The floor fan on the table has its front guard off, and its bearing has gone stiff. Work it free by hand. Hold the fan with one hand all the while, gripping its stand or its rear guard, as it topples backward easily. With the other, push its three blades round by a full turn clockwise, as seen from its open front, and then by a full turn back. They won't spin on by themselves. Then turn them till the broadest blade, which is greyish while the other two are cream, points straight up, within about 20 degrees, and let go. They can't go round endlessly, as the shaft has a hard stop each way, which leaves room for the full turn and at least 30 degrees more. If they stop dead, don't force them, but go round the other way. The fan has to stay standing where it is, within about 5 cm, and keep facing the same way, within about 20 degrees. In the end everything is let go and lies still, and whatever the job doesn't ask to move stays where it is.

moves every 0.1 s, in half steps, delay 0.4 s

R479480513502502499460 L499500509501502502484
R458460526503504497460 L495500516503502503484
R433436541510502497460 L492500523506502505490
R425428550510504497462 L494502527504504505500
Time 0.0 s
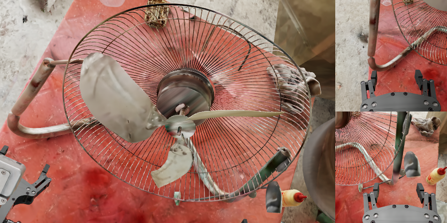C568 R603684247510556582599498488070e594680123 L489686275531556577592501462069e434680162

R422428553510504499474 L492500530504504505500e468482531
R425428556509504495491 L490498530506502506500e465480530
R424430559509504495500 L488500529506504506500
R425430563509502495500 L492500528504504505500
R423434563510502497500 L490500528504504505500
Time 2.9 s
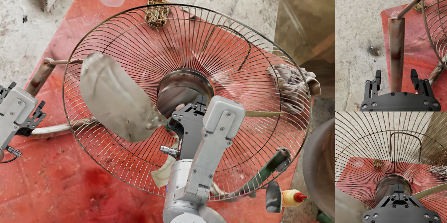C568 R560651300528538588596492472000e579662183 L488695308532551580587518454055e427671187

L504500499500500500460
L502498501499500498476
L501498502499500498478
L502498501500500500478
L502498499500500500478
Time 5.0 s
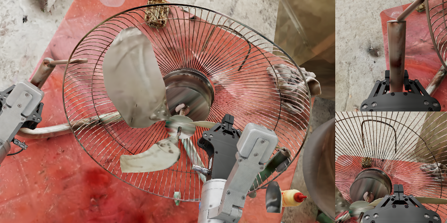C568 R576660290529537588596493471000e592668171 L489696310532551580587518454023e429671190

R441580472
R429576480
R413554495e437518500
R408542505e429512513
R404520521
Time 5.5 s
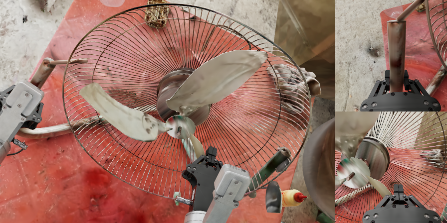C568 R571679280530537588595492470000e593675160 L489696310532551580587518454023e429671190

R407504531
R417474544
R423462549
R442442556
R454432556
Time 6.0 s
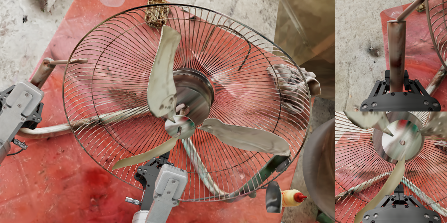C568 R550688284530538587595492471000e579675164 L489696310532551580587518454023e429671190

R482422556
R497414553
R520410546
R535412539
R554424525
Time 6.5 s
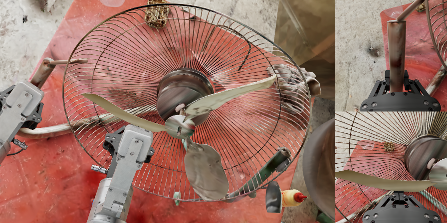C568 R537676297529540587596493472000e568667178 L489696310532551580587518454023e429671190

R570432516e550474520
R584448501e565486507
R594456492
R590480479
R587496469
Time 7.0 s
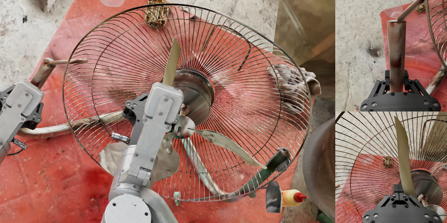C568 R546657305528540588596493473000e574658187 L489696310532551580587518454023e429671190

R570514468
R552520472
R531522478
R524520482
R514514490
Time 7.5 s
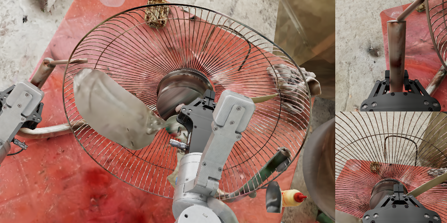C568 R566651300529537588596493472000e588659184 L489696310532551580587518454023e429671190

R506510494
R501508498
R501506498
R501506498
R501506498
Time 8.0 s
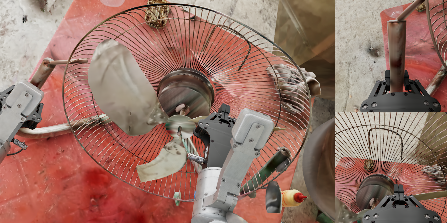C568 R571654297529537588596493471000e593662179 L489696310532551580587518454023e429671190

R499506498
R500506500
R500504500
hold
hold
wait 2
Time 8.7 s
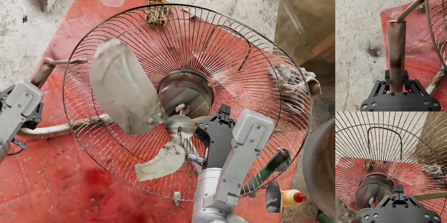C568 R571654296529538588596493471000e592661180 L489696310532551580587518454023e429671190

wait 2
R479492515
R458482527499500498500
R433478540
R420482547
R418500540
R419510529
R433516514
R445516504
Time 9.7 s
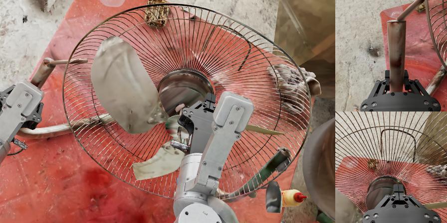C568 R561655303530540587595492471000e585658185 L489696310532551580587518454023e429671190

R455518497
R460522493
R460534487e493504498
R461544481e494508494
R468558470
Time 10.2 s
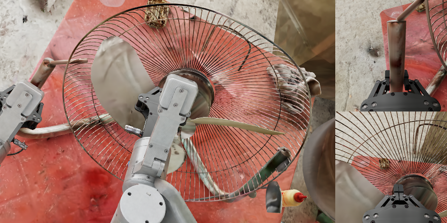C568 R546660307530539587595492471000e574656189 L489696310532551580587518454023e429671190

R477568459
R495574449
R513570446
R535560443
R548554444
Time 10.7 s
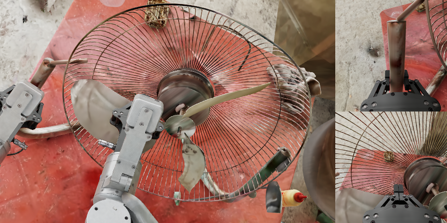C568 R538674300530539587595492471000e574661185 L489696310532551580587518454023e429671190

R568536450
R576524454
R584502466
R590486472e553514448
R590462487e543508457
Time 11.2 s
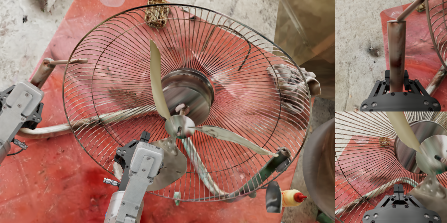C568 R547688287529539588596492472000e584670173 L489696310532551580587518454023e429671190

R587452496
R575434513
R566422524
R545406538506502498500
R531402547506502498500e487482540
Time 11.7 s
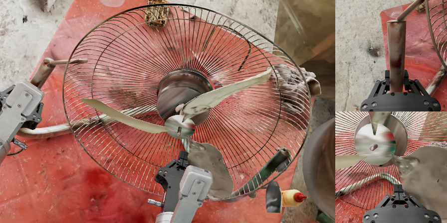C568 R567685281528540587596492473000e597672163 L489696310532551580587518454023e429671190

R506402555506502500500e466484552
R488408558507502502500
R466416561
R451422559
R431440555
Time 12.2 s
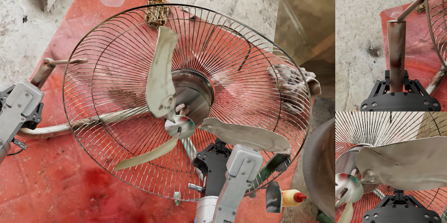C568 R577668289529540587596491472000e598667169 L489696310532551580587518454023e429671190

R419454550
R411476538
R411492530
R413512516
R416522507
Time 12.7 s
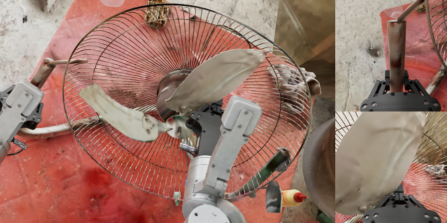C568 R565656303530539587595492471000e586660183 L489696310532551580587518454023e429671190

R439526500
R452528494
R470520492e497496503
R479516494e504494505
R492498500
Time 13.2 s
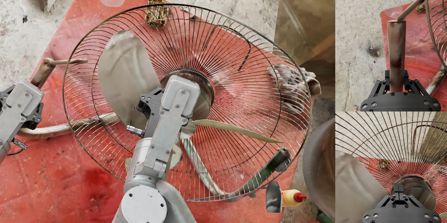C568 R545660307530538587595492471000e574657188 L489696310532551580587518454023e429671190

R498490501
R499490502
R499490502
R499488502
R498488501
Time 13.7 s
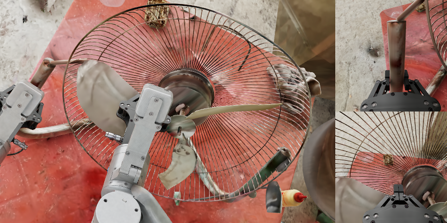C568 R541665305530539587595492471000e572657188 L489696310532551580587518454023e429671190

R498490501
R498494501
hold
hold
hold
hold
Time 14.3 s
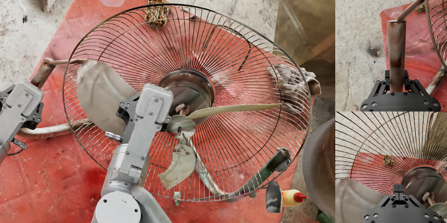C568 R541664305529538588595492471000e573656189 L489696310532551580587518454023e429671190

R514482506
R531464513
R557448508
R570444495
R581456484
R580470475e564506483
R571492474
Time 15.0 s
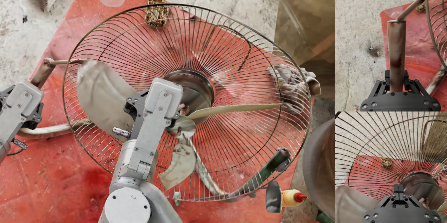C568 R546658307529538588596492472000e576655189 L489696310532551580587518454023e429671190

R561504475
R549514475
R543518476
R541526471
R548536464
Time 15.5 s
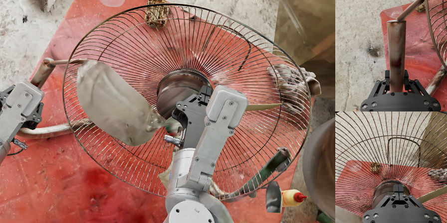C568 R564651301530537588595492471000e589657185 L489696310532551580587518454023e429671190

R545554455e524542442
R540568448e521548431
R523584445494500502500
R509586447
R494572460
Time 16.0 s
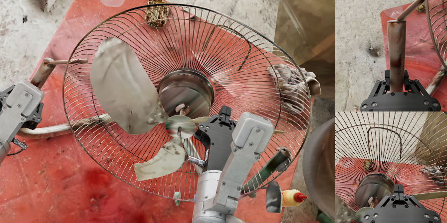C568 R574655294530536589595492471000e597662176 L489696310532551580587518454023e429671190

R487560471e488526462
R485542479e483524472
R485536484
R489520493
R493512496
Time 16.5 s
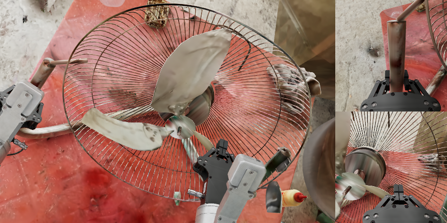C568 R576671283530537588595491471000e600670164 L489696310532551580587518454023e429671190

R493508498
R493508498
R495508497
R495508497
R496506499
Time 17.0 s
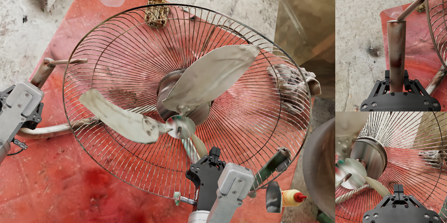C568 R575675282530538588595492471000e599672161 L489696310532551580587518454023e429671190

R498502499
hold
hold
hold
hold
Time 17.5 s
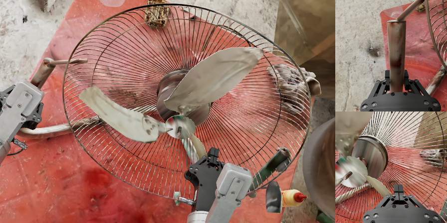C568 R574675281530538588595492471000e598672161 L489696310532551580587518454023e429671190

R502494501
R506486505
R499466484 L500500500500500500532
R492450461 L500500500500500500532
R484450448e471524473 L498502501500498500526
R484456446e458528471 L494508500498498501509
R484462446501500502540 L493506498
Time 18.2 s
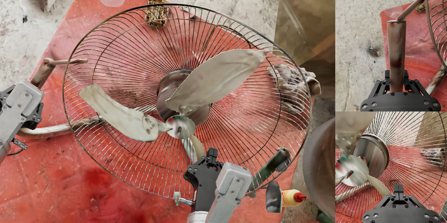C568 R574673280529539587596492472000e597673160 L489696310532551580587518454027e429671190

R487464450501502502540 L492502494
R490468455500502500540e458520477 L485488473
R490470461500500500540e453520477 L480474456
R493480469501502502528 L475470445501500502516
R498482473502504501514 L474468441501500502516
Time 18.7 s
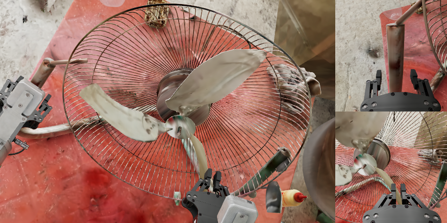C568 R568662266529539588596492472029e591677155 L489695310532551580587517454053e428671188

R500486481 L477474453500500500511
R500490487e476506491 L483482465
R503494495e479506494 L488494483
R504500499 L494500494
R509498501
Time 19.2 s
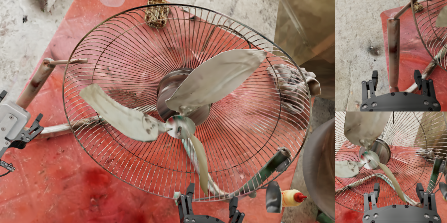C568 R566657259528539588596493472069e584680151 L484687298533550580587517454068e422671181

R509498501
R508498500
R508498500
R506498500
R504500501
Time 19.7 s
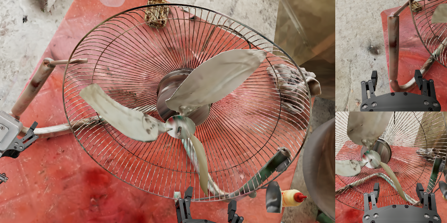C568 R565657258528539588596493473069e581681150 L483686296532551580587517454068e420670178

hold
hold
hold
hold
hold
hold
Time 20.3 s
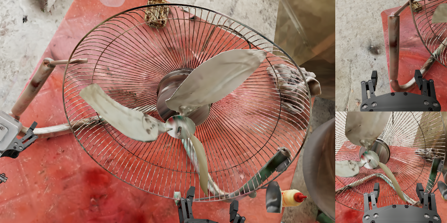C568 R566657258529538588596492472069e581681150 L483686296532551580587518454068e420670178

hold
hold
hold
hold
hold
